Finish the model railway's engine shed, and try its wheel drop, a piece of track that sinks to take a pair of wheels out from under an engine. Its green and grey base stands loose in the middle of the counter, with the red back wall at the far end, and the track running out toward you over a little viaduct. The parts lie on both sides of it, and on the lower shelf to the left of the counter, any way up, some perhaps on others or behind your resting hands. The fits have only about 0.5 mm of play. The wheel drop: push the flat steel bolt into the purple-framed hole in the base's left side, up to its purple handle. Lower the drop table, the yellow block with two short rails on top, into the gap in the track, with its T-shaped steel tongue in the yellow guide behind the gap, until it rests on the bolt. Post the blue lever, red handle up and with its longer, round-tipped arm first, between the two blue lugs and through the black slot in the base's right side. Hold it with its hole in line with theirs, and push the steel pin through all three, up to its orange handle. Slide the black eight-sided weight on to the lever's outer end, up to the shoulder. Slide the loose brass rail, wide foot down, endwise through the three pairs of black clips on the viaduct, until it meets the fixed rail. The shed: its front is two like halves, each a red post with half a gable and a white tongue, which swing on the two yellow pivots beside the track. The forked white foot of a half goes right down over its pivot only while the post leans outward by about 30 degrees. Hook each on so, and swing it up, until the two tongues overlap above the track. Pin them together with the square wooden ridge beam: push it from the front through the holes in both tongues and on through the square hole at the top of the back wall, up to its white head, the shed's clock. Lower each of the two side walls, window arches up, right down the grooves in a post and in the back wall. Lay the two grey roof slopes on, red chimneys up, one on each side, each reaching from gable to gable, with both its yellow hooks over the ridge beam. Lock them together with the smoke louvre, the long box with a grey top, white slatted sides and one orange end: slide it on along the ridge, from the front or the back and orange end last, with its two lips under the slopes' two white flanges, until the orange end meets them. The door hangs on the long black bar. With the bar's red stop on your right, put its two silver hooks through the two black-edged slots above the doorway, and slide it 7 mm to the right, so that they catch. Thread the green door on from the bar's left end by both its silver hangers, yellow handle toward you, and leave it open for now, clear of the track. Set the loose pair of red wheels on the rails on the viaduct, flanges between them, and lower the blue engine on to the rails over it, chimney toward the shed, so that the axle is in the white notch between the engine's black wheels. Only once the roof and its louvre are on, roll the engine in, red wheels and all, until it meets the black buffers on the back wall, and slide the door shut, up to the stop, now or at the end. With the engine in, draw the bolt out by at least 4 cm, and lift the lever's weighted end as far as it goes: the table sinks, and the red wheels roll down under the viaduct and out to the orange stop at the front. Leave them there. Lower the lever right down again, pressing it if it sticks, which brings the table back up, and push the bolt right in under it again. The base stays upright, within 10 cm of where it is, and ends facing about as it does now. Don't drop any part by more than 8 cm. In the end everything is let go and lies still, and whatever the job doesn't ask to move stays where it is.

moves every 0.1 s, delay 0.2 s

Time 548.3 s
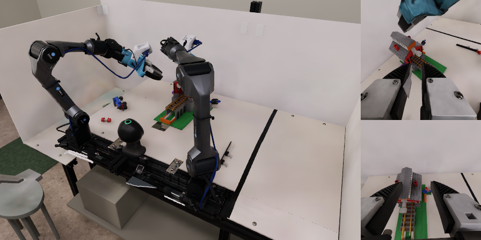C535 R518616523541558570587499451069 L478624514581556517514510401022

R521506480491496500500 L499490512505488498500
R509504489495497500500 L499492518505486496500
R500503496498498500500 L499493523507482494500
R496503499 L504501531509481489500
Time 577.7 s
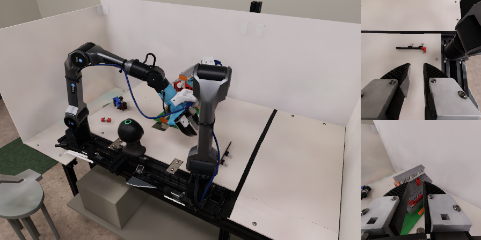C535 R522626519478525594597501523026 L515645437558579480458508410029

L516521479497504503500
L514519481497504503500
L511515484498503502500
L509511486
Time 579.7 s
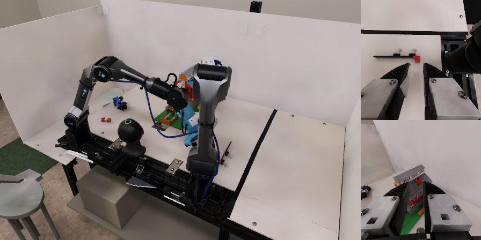C535 R522626519478525594597501523026 L528661426552581473454500411029

hold
L503506498
L507512496
L509515495
L510515495
L510512496499499498500
L510508497
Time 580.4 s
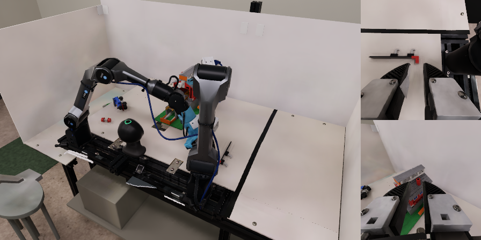C535 R522626519478525594597501523026 L528665424551582473453500412029

L510507497
L509508497
L509508497
L509507498
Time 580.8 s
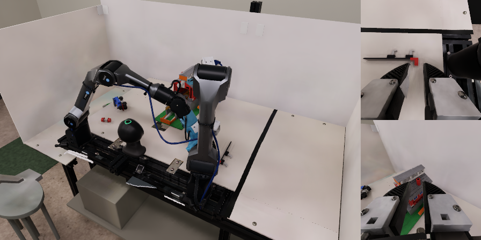C535 R522626519478525594597501523026 L530668423552581472454499411029

L508504499
L506502500
L505500500
L505500500
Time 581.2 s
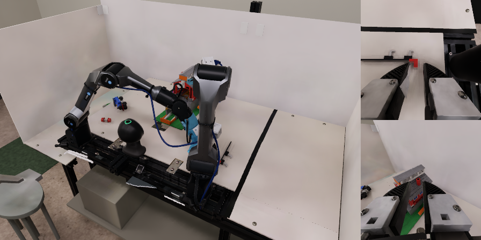C535 R522626519478525594597501523026 L531670423551581472453499412029

L505500500
L505500500
L504500500
L502500500
hold
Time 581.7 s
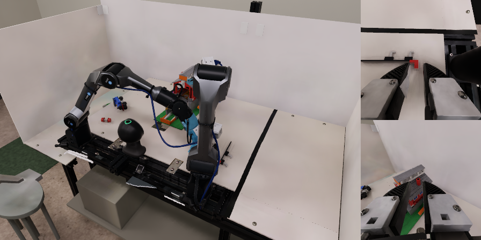C535 R522626519478525594597501523026 L532670423552581472454500411029

hold
hold
hold
L500501500500500500471
L500500500500500500471
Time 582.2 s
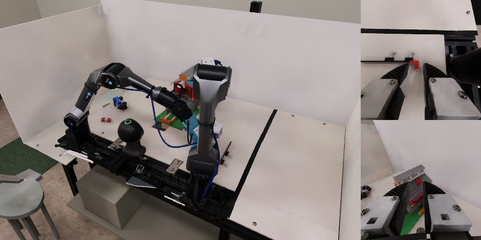C535 R522626519478525594597501523026 L533670423553580472454500411029

L500500500500500500484
L500500500500500500493
L500500500500500500493
L500500500500500500493
